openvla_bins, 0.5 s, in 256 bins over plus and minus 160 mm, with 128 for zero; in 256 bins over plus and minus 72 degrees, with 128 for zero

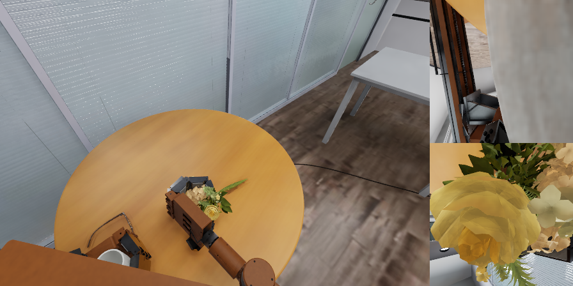R -17 189 725, 73 -24 64, 25 97 8, 10, tips -135 -59 125, -183 -126 100, -90 -97 95, -58 -112 79. L -207 352 479, 50 58 -65, 71 16 69, 0, tips -133 68 121, -106 77 103, -76 95 102, -55 121 98. Base. Head 11 46. Camera 738, -2 -71 -71

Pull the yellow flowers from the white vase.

127 130 130 129 128 127 0 129 128 128 128 128 128 128 128 128 128 128 128 128 129 130 128 128 128 0 128 128 128 128 128 128 128 128 128 128 128 128 128 128 128 128 128
